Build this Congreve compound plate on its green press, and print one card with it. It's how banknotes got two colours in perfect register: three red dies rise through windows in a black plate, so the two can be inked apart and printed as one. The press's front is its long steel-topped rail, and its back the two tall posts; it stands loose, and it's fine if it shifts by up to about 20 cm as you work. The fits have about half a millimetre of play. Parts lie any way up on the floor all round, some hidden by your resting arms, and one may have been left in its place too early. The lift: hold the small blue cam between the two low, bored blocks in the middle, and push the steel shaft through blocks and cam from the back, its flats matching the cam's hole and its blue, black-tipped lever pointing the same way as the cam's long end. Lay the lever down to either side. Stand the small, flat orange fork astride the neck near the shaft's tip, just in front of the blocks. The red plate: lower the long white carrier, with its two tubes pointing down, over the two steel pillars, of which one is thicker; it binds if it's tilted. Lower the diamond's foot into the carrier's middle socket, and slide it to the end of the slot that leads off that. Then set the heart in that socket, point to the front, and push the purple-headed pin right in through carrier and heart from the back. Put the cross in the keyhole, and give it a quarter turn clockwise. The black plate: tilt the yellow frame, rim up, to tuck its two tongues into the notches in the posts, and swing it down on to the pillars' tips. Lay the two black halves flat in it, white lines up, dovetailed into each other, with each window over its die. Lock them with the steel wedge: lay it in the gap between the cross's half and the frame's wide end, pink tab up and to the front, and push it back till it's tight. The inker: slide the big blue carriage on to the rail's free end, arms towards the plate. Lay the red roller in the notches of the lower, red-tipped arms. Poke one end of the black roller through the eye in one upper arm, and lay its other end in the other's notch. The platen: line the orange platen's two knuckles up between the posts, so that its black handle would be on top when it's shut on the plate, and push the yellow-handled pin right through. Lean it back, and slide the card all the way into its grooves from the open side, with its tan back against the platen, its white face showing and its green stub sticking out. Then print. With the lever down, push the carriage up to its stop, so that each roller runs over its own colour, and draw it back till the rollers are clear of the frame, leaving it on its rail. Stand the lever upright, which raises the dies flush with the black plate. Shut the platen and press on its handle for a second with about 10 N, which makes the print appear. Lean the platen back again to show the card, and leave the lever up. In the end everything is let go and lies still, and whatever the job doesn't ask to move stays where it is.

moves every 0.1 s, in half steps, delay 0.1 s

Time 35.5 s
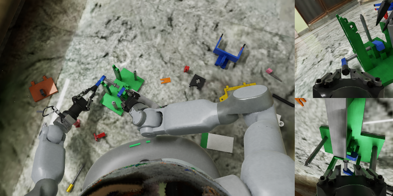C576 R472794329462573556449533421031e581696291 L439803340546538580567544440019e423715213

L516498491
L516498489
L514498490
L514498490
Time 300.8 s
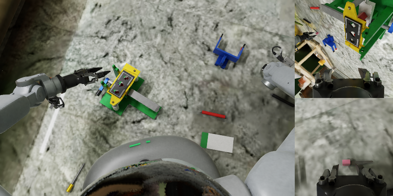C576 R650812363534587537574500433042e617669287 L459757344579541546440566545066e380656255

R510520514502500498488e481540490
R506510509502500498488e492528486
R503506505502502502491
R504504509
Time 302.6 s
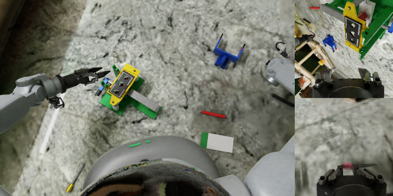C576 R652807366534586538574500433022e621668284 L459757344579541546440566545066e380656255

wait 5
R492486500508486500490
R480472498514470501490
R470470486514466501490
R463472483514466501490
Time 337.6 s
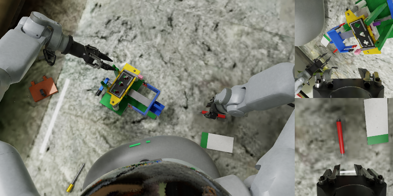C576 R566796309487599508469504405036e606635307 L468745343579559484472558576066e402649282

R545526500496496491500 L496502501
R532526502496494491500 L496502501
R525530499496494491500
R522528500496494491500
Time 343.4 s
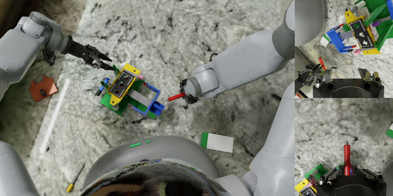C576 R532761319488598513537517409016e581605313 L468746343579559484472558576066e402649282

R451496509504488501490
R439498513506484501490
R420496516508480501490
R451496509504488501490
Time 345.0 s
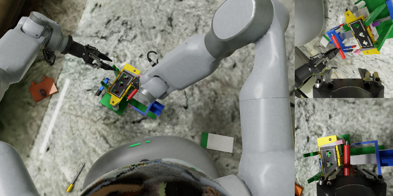C576 R488771328477595523574532440016e554623321 L468746343579559484472558576066e402649282

R494524499504490499490e515540505
R491516502502494500490
R493512505502496500490
R492512500502494500490e504520501
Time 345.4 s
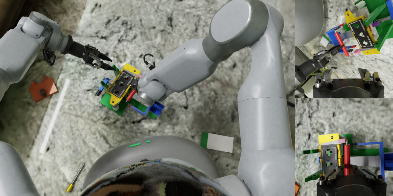C576 R487775328476594524577533446016e554628322 L468746343579559484472558576066e402649282

R494514501504494501490e506520501
R495514503502496500490
R495508503
hold
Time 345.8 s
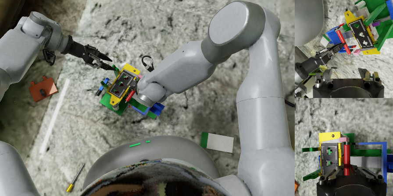C576 R486777328475594525579534450016e554631322 L468746343579559484472558576066e402649282

hold
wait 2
R498502498495496505490
R499504496490494508490
R505502505493498505490
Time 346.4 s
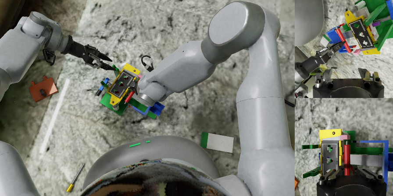C576 R485778327472594522580535451016e554631322 L468746343579559484472558576066e402649282

R505500507
R501498504
R501498504
R501498504
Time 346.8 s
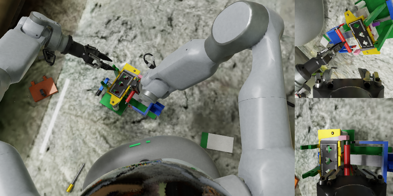C576 R485778327471594519580535451016e556631322 L468746343579559484472558576066e402649282

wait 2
R500506502
R500512502
R500518500
R498520500
R498522500
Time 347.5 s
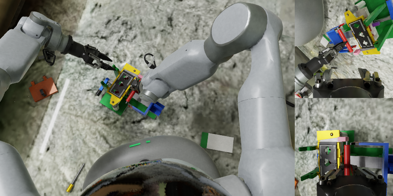C576 R486781328471594520580535450016e556633322 L468746343579559484472558576066e402649282

R498520498
R498518498
R496516497
R496514499
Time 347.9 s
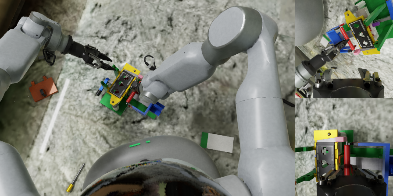C576 R486784328471594520580535450016e555636322 L468746343579559484472558576066e402649282

R498514500
R498514500
R498514498
R496508497
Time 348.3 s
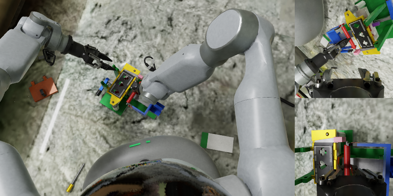C576 R486787328471594520580535450016e554638322 L468746343579559484472558576066e402649282

hold
hold
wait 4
R502500498502502498490
R506500499
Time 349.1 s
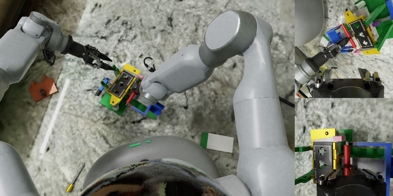C576 R485788328472594520579535450016e554639322 L468746343579559484472558576066e402649282

R505500493
R507500493
R509500494
R511500496
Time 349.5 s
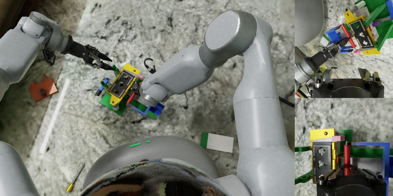C576 R486788327472594521579535450016e554639322 L468746343579559484472558576066e402649282

R511500496
R511500496
R511500496
R513502494
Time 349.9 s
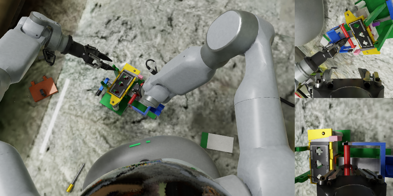C576 R487788327472594521579535450016e555639322 L468746343579559484472558576066e402649282

R511502496
R509502498
R504500499
R504500499
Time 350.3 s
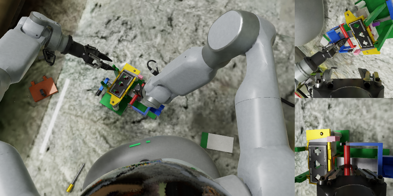C576 R489788326472594521579535450016e555639322 L468746343579559484472558576066e402649282

hold
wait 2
R500504500498498500490
R500508500496498501490
R502510502
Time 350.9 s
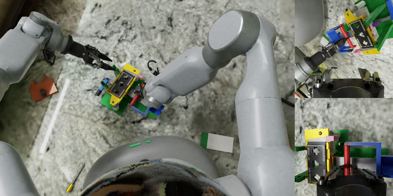C576 R489789326472594520580534450016e556639322 L468746343579559484472558576066e402649282

R502512502
R500510502
R500506500
hold
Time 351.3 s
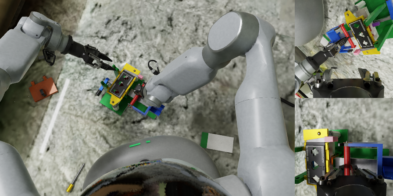C576 R489790326471594519580534450016e556640322 L468746343579559484472558576066e402649282

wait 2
R500500500500500500514
R500500500500500500508
R500500500500500500506
hold
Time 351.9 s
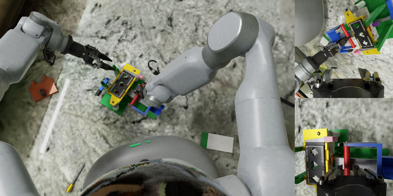C576 R489790326471594519580534450023e556640322 L468746343579559484472558576066e402649282

hold
hold
R502494498
R505486497
R509474498
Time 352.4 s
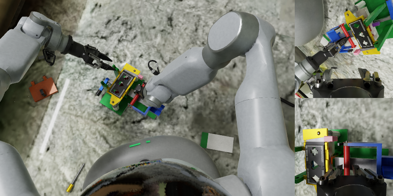C576 R489790325471594519580534450023e556640322 L468746343579559484472558576066e402649282

R511468496
R512464492
R512464490
R524454490493514497500
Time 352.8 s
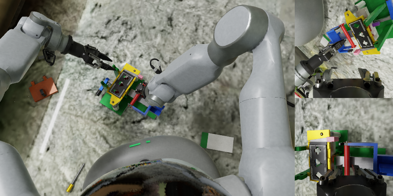C576 R491783325471594519580535450023e559634322 L468746343579559484472558576066e402649282

R538444493489530494500e537452497
R545446498491530494500
R556458494491524494500
R560466495493524497500
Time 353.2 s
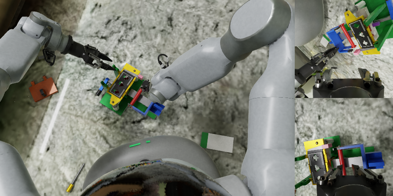C576 R499774324479596517571527435023e566626321 L468746343579559484472558576066e402649282

R563472500494522497500
R567476498494520497500
R574478498495520495500
R547488497496512497500
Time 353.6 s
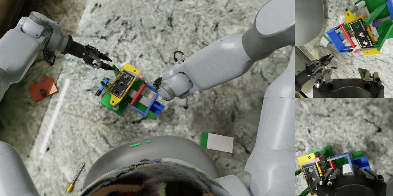C576 R512769324484597516561523424023e576621319 L468746343579559484472558576066e402649282

R547490499496512497500
R561488499496514497500
R577486500497518495500e540470481
R551492497496512497500e518476489
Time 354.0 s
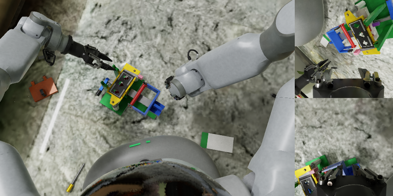C576 R524766324488598516554520418023e584617316 L468746343579559484472558576066e402649282

R547494499498510498500
R561494499498512498500
R577494500497516495500
R551496499496512497500
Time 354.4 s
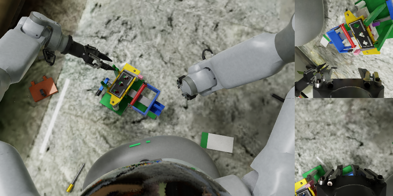C576 R536765324492599515548517414023e590613313 L468746343579559484472558576066e402649282

R547496499498510498500
R559496499498512498500
R576498498496516497500
R549498499498510498500
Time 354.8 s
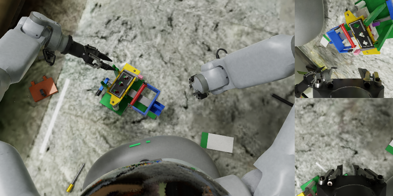C576 R547764324495599514541515410023e596611309 L468746343579559484472558576066e402649282

R551500501498510498500e519488485
R561500501498512498500
R579500503499514496500
R551500501500510498500
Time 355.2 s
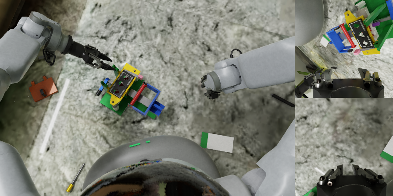C576 R559764324498599513534513407023e602609305 L468746343579559484472558576066e402649282

R550502503500510498505
R562502504498512498505
R577504502499514496500
R550502503500510498500
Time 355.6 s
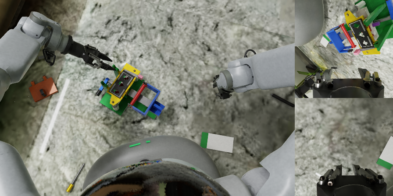C576 R570765324501599512527511404027e607608301 L468746343579559484472558576066e402649282

R549504501500510498500
R562506504500512498500
R579508503499514496500
R552504504498510498500
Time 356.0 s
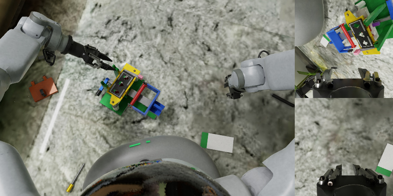C576 R582766324504599512520511403027e612608297 L468746343579559484472558576066e402649282

R548506505500510498500
R560508505500512498500
R577512502501514496500
R552506504501510496500e534514472
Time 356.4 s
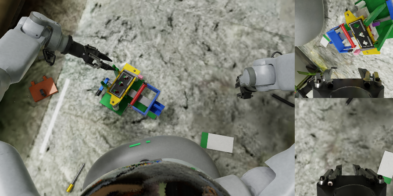C576 R593767324506599511513510401027e616608294 L468746343579559484472558576066e402649282

R550508503500510498505e536518470
R556512506500514498505
R574514506501516496500
R548510503500510498500e527518475
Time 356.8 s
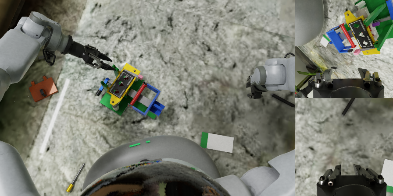C576 R605769325510599510505510401031e621611289 L468746343579559484472558576066e402649282

R551512501500510498500e530522471
R558516507502512498500
R572520505501514496500
R549512501501510496500
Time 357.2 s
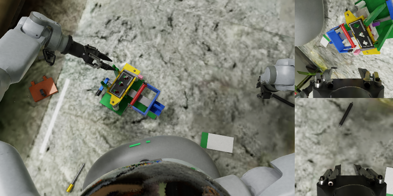C576 R616772325512599509498510401032e626615285 L468746343579559484472558576066e402649282

R548514503501512496500e521524477
R558522505501514496500e523532476
R572526505503516496500
R545514508502510498500
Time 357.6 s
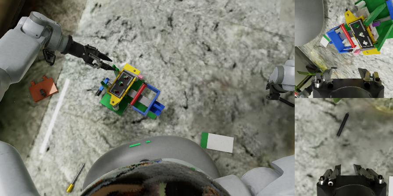C576 R628776325516598508490510401032e629619282 L468746343579559484472558576066e402649282

R544518506503512496500
R553526508503514496500
R568532507503516494500
R545518510503510496500
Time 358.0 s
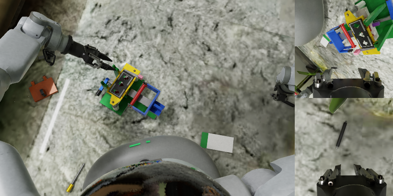C576 R638781324520598507481511402032e630624283 L468746343579559484472558576066e402649282

R541522510503510496500
R549534511503516496500
R562542507503518494500
R538524515505510495500
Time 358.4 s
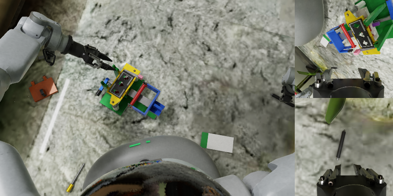C576 R648787324523597506472512405032e628629285 L468746343579559484472558576066e402649282

R532530514505510495500
R537546511503516494500
R545550508503516493500
R529532518505510495500
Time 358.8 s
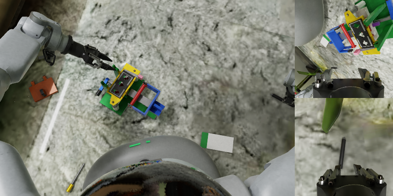C576 R656795324527596504462515409032e626637289 L468746343579559484472558576066e402649282

R515530515505508497500
R510532512503510496500
R508532510503508496500
R506526513503506496500
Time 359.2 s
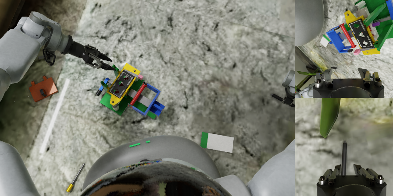C576 R660802325530595504456518412032e622645292 L468746343579559484472558576066e402649282

R504520509502506498500
R502516509
R505514507502504498500
R503514507
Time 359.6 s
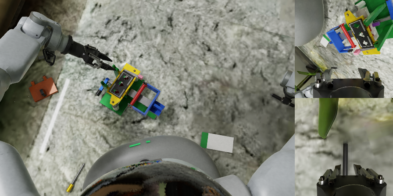C576 R662806326532595504453519414032e620650293 L468746343579559484472558576066e402649282

R503514507502504498500
R503512507
R501508506
R499504508
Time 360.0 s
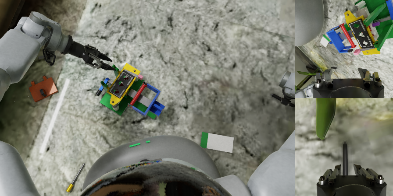C576 R663809326533594504452520415032e619653293 L468746343579559484472558576066e402649282

R497502506
R495500503
R495500503
R497500504
R497500504
R497500504
R497500504
R497500504
R497500504
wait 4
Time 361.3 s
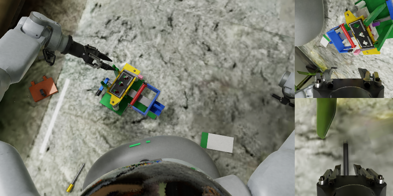C576 R662809326533594504452520415032e618654294 L468746343579559484472558576066e402649282

R507518503502502500500
R513536505
R516540503
R513536508
R509524508500500498493
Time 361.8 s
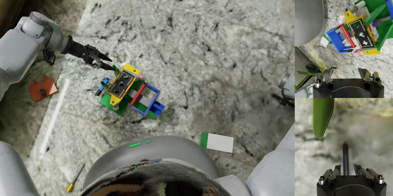C576 R665815326532594504450521416032e616661293 L468746343579559484472558576066e402649282

R505514505500500498493
R503508505500500498495
R504508499
R502506498500500500474
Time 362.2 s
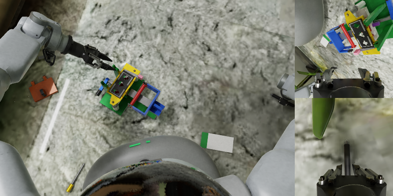C576 R666818327534594504451521416026e614665293 L468746343579559484472558576066e402649282

R500502500500500500474
R500500500500500500484
R500500498500500500485
R500500498500500500485
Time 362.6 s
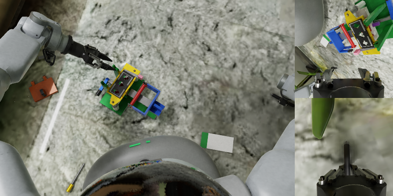C576 R666819327533594504451522416015e614665293 L468746343579559484472558576066e402649282

R500500500500500500486
R500488500
R500476498
R505452497
R506438491
R504458491
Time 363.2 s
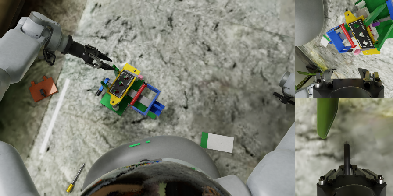C576 R665812329533594505451522416015e616660294 L468746343579559484472558576066e402649282

R503488484
R503502486
R503500494
R505500497
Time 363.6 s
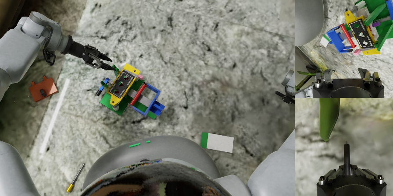C576 R665809328533594505450522416015e619654293 L468746343579559484472558576066e402649282

R505500497
R505500495
R503500496
R503500496
R503500496
R503500496
R503500496
R503500496
R501500496
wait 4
R490454500495512507490
R480408500489524516490
R459392511490530519490
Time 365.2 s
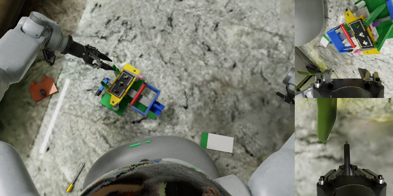C576 R664803327530595499445517418015e620650292 L468746343579559484472558576066e402649282

R443404498491530517490
R417420499491528517490
R406430501491528515490
R412448504494522511490
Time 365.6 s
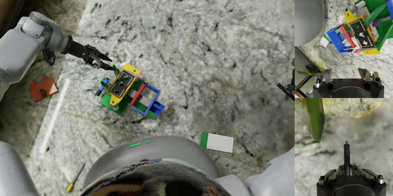C576 R652784327518597487428505431015e626635288 L468746343579559484472558576066e402649282

R422464506496518509490
R426470502496516509490
R450480505497510506490e487478514
R448482507499510506490e482476521
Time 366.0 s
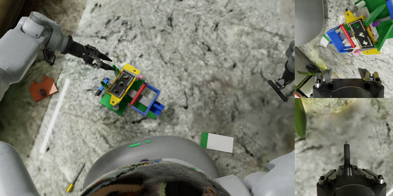C576 R637776328510598482419498441015e627629287 L468746343579559484472558576066e402649282

R442478503497510504490
R428474503495512503490
R448484505497508504490
R443486510499508504490e475476526
